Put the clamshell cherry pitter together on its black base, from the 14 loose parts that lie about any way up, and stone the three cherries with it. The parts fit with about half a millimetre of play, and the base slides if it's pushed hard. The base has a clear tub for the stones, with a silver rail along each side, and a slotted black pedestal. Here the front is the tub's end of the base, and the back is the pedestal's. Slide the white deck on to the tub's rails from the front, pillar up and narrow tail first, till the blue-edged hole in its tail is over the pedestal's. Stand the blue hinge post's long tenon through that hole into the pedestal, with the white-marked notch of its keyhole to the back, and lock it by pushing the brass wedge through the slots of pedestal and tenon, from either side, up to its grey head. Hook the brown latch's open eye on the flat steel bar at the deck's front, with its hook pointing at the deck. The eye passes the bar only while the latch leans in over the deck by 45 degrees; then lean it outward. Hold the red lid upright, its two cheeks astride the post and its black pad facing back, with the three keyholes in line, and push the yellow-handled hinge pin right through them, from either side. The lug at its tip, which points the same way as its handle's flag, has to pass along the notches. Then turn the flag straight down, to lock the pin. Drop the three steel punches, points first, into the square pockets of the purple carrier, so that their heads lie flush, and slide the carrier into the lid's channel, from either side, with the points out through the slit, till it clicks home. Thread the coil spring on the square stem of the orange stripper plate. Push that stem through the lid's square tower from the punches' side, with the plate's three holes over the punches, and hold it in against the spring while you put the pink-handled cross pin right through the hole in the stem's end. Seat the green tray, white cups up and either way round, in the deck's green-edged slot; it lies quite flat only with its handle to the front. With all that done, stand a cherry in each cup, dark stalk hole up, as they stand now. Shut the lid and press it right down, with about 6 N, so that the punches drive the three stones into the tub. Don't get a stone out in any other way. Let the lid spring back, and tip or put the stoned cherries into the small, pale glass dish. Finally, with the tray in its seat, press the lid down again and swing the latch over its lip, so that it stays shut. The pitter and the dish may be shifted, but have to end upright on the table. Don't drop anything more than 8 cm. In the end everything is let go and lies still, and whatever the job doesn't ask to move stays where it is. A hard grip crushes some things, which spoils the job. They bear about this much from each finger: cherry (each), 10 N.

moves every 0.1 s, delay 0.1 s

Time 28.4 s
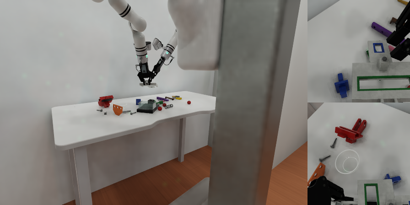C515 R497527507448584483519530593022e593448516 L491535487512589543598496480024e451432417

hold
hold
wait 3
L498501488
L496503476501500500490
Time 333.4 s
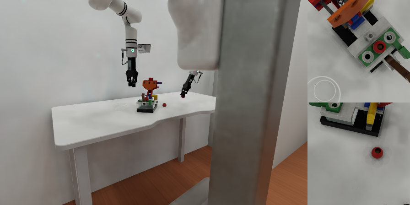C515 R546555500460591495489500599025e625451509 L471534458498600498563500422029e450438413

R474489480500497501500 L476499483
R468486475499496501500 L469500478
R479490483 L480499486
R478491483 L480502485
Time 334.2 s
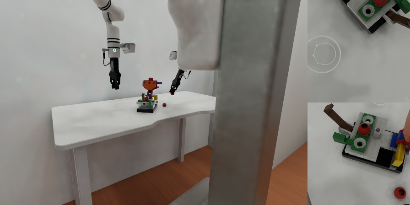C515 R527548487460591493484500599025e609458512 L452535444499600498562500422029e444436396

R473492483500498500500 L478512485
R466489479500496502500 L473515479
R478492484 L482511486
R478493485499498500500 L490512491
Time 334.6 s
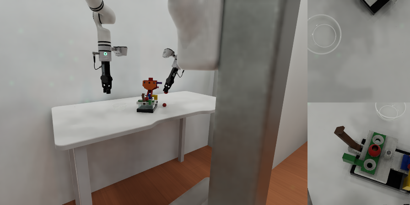C515 R517545481460591492481500598025e598460511 L444540438499600499563500422029e443437390

R472494485499497500500 L493516495
R465491480499496501500 L493520493
R479494485 L497513497
R478495486 L500505499
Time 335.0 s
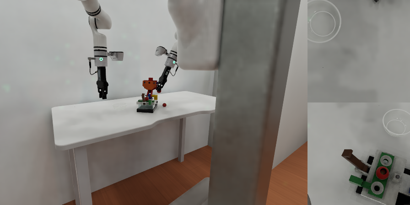C515 R505542476459591491478500598025e585460509 L440546435498600498563500423029e444440389

R472497487500498500500
R465494482499496501500
R477496486499496500500
R477500490499496500500
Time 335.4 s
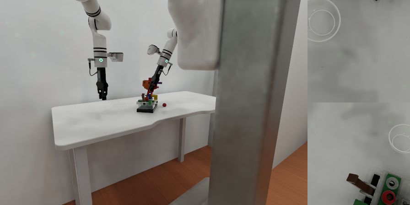C515 R495541473460591490476500597025e575460506 L440546435498600498563500422029e444440389

R474503493499496500500
R474502492499497501500
R480502492499497501500
R485501493
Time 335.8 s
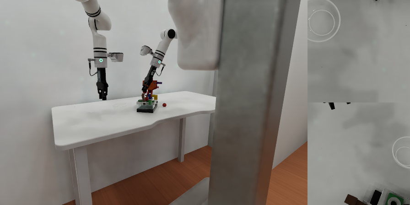C515 R486543472461591489471500596025e568459503 L440546435499600498563500422029e444440389

R491503497498498500500
R496505500
R498506502
R497505500499499501500
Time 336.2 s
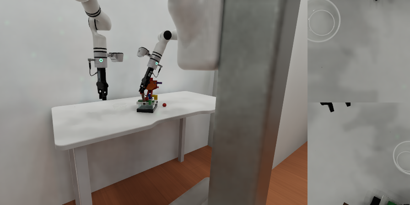C515 R483545472461591487469500595025e565459501 L440546435499600498563500422029e444440389

R498505500
R499505501499498500500
R499505501
R498503500
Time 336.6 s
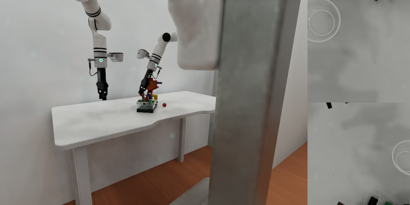C515 R482547474461591486467500594025e565460500 L440546435499600498563500422029e444440389

R498500497
R499499496
R499498496
R499498496
R499498496
R499499497
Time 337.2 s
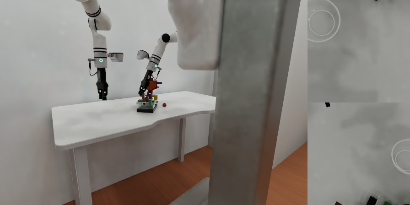C515 R482548474461591486467501594025e565460500 L440546435499600498563500422029e444440389

hold
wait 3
R500504500
R500509500
R502508501
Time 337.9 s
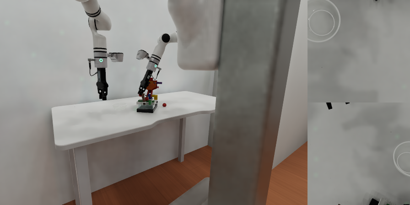C515 R481548473460591485467501594025e565461499 L440546435499600498563500422029e444440389

R502508501
R501508501
R502510501
R502507502
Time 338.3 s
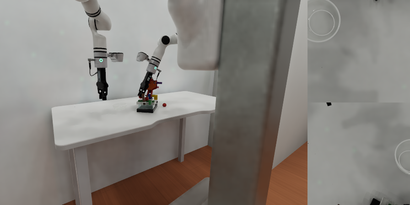C515 R481551473460591485467501594025e565462498 L440546435499600498563500422029e444440389

R502506502
R502506502
R502506502
R502506502e498497501
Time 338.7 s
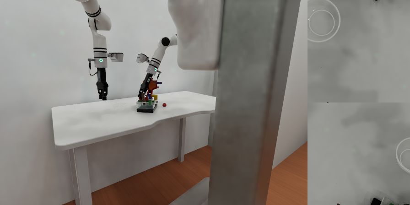C515 R481553473460591485467501594025e565463498 L440546435499600498563500422029e444440389

R502504502e498496501
R501501502
R501501502
R501501502
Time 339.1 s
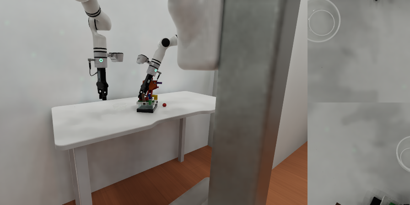C515 R481554473461591485467501594025e564462498 L440546435499600498563500422029e444440389

R501501502
R501501502
R501501501
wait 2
R500500501500500500511
R500500501500500500511
R500500501500500500507
hold
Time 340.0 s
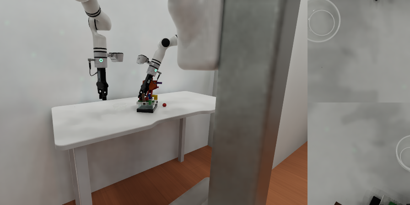C515 R482554473461591485467501594034e564462498 L440546435499600498563500422029e444440389

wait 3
R503494501
R506487502
R508481504
R509479505
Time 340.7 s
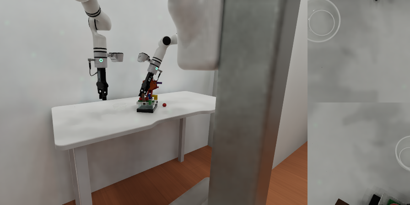C515 R484549474461591485466501594035e566460500 L440546435499600498563500422029e444440389

R505487504
R502496503
hold
hold
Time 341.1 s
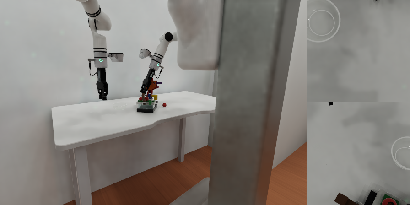C515 R485546475461591485466501594035e568458503 L440546435499600498563500422029e444440389

hold
R509495491
R517491484
R527491486501498499500
R532492493502498498500
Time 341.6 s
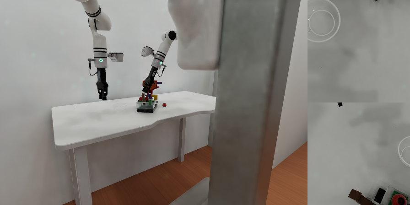C515 R491543469461591485466502594035e571457506 L440546435499600498563500422029e444440389

R532493496502498498500
R532495503502498497500
R535498509502498496500
R536500512502498496500
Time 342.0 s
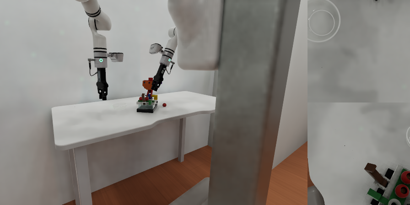C515 R503541469464592486464500593035e578455510 L440546435499600498563500422029e444440389

R534502516502498496500
R532504520502498496500
R531505522502499496500
R528507524502498497500
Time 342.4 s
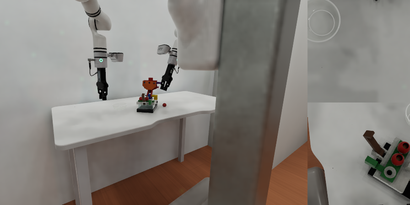C515 R516541476470594487461500592035e586452514 L440546435499600498563500422029e444440389

R524509526501498497500
R523510527501499496500
R517512528502499496500
R511512526501499496500
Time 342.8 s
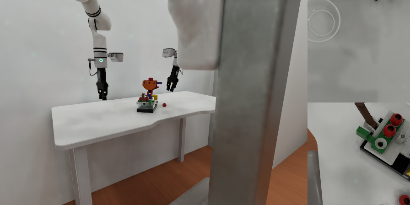C515 R527546488476596489456499590035e594449516 L440546435499600498563500422029e444440389

R507510521501500497500
R506508516501500498500
R504507511
R501506509500500498500
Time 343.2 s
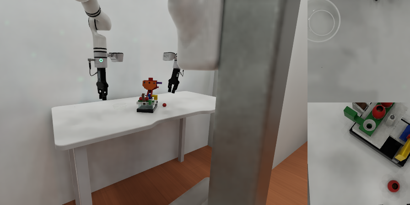C515 R529549495478597490455499589035e595449516 L440546435499600498563500422029e444440389

R499506507
R497505505500499499500
R497505504
R497504504500499499500
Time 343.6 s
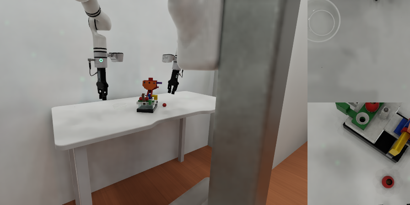C515 R528551498480598491455500589035e594449516 L440546435499600498563500422029e444440389

R497504504
R497504504500499499500
R498503501
hold
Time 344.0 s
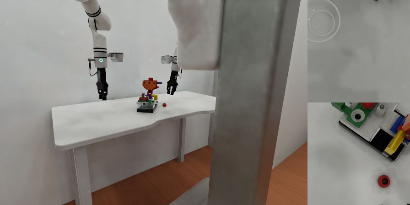C515 R527552501481598491454500589035e592450515 L440546435499600498563500422029e444440389

hold
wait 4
R491508495
R482516490
R479520488
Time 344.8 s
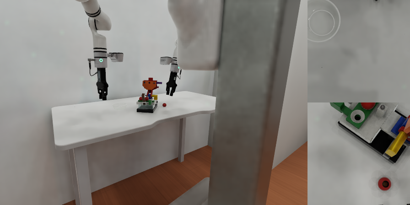C515 R524556499482598491454500589035e588453514 L440546435499600498563500422029e444440389

R483519490
R489513493
R493512495
R496513498
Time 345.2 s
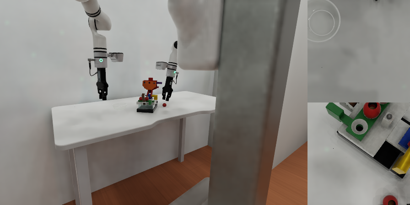C515 R519562496482598490454500589035e582457510 L440546435499600498563500422029e444440389

R498512498
R498510499
R499508499
R499507499
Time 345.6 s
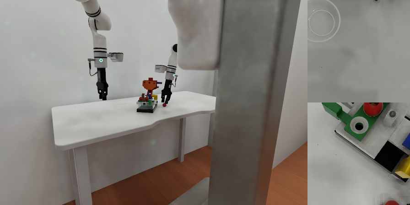C515 R518566496482598490454500589035e581460509 L440546435499600498563500422029e444440389

R499508499
R499506499
R500505499
R500504500
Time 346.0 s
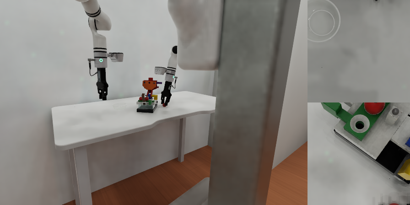C515 R518569495482598490454500589035e580461507 L440546435499600498563500422029e444440389

R500503499500500500493
R500502499500500500493
R500502500500500500490
R500501501500500500494
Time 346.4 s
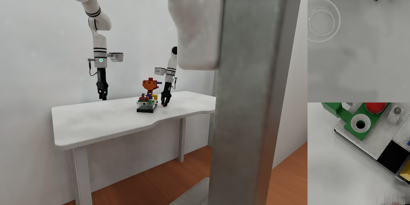C515 R518569495482598490454500589028e580462507 L440546435499600498563500422029e444440389

hold
hold
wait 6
R500491500
R500481499
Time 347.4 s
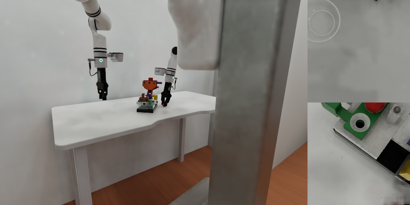C515 R518569495482598490454501589025e580461508 L440546435499600498563500422029e444440389

R502475489501502501500
R505475478501505501500
R499480473501505500500
R491483474501507500500
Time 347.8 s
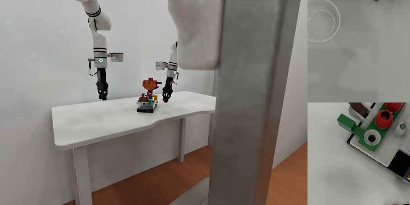C515 R519560488481598491460501592025e582458510 L440546435499600498563500422029e444440389

R488485473500506501500
R484485472500504501500
R480486474500504500500
R480487475500503501500
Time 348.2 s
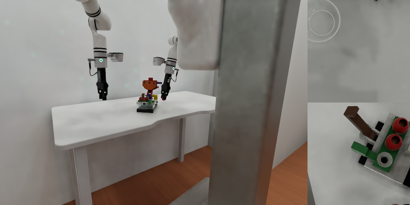C515 R514554478480598493471501596025e576457508 L440546435499600498563500422029e444440389

R479489480
R478489484500501500500
R479490486
R484493489500501500500
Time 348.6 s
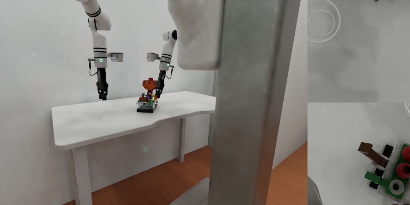C515 R505550470480598494475501597025e566456503 L440546435499600498563500422029e444440389

R489495492
R491497499
R492499504
R492499505
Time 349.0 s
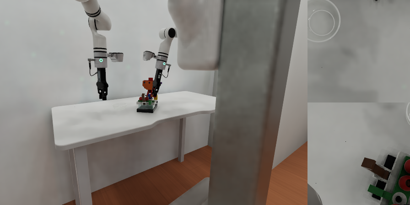C515 R501549469480598494475501597025e563455501 L440546435499600498563500422029e444440389

R493499503
R493499503
R493499503
R493499503
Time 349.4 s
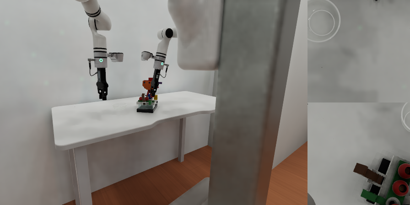C515 R498549471480598494476501597025e562455500 L440546435499600498563500422029e444440389

R495499501
R498498499
R499498498
R499499499
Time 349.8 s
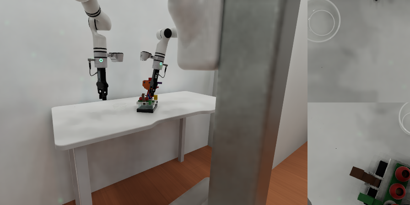C515 R497548471480598494475501597025e561455500 L440546435499600498563500422029e444440389

R499499499
R499499499
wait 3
R499504500
R499508500
R501508500
R502508501
R501508501
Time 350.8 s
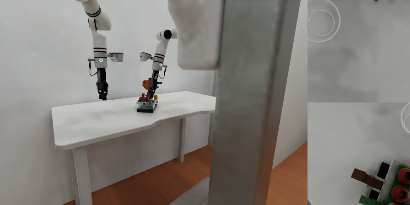C515 R497551471479598493475501597025e561456499 L440546435499600498563500422029e444440389

R502509501
R501507501
R501506501
R501505501
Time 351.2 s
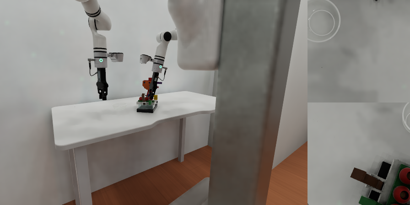C515 R497553471479598493475501597025e561457498 L440546435499600498563500422029e444440389

R502505501
R502505502
R502504501
R501503501
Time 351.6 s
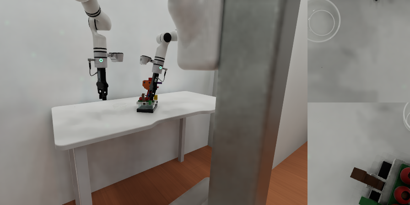C515 R497554471479598493475501597025e561458498 L440546435499600498563500422029e444440389

R501502501
R501501501
hold
R501501501
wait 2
R501501501500500500508
R500501501500500500508
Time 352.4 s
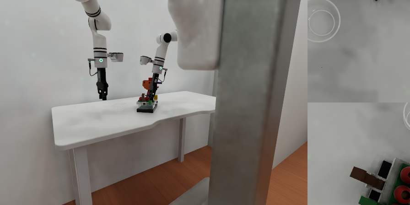C515 R497554471479598494475501597026e561458498 L440546435499600498563500422029e444440389

R500500500500500500506
hold
hold
hold
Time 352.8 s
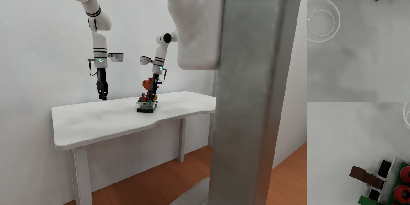C515 R497555471479598494475501597033e561458498 L440546435499600498563500422029e444440389

hold
R501494500
R502488501
R503481503
R504478503
R504477503
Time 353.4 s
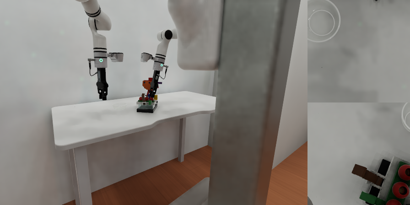C515 R499548471480598493475501597033e562455501 L440546435499600498563500422029e444440389

R504478503
R502487503
R500495502
R500499501
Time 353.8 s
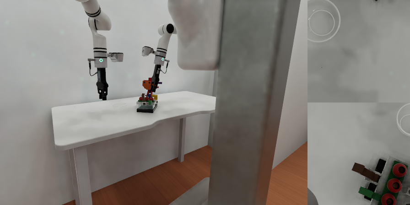C515 R500543472480598494475501597033e564452503 L440546435499600498563500422029e444440389

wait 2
R512502499 L508496507502498500508
R524505497 L515492514504495499508
R533506504 L520488521505494499505
R534504511 L521486523506492499500
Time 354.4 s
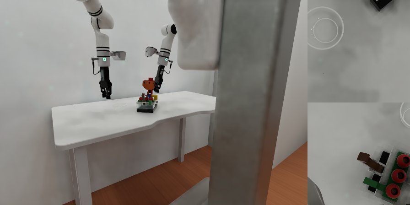C515 R506544471479598493475502597033e567452506 L445545439500600502568502427037e444440389

R533503514 L522486523506493499500
R530502516 L521486521505493499500
R528500519 L522486523505493498500
R529500521 L524486524506493498500
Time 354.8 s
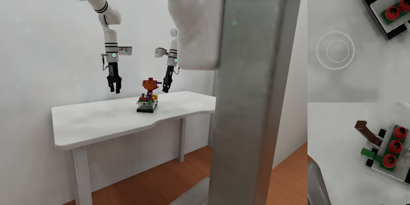C515 R520544477479598493475501597033e580452512 L455538449501599511578506438037e444439391

R520501514 L517491516504496499500
R519500516 L517490517504496499500
R522498519 L521487521505492498500
R528498524 L526485525506493497500
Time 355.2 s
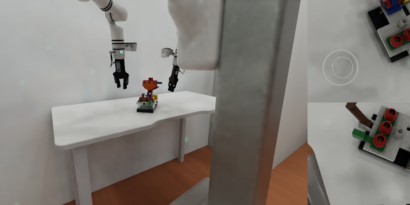C515 R528544482479598493474501597033e589450515 L461535456502599516584507446037e444438394

R518499516 L517491516503496498500
R517499517 L517491516503496498500
R520497520 L522488520505493498500
R525497525 L527485524506493497500
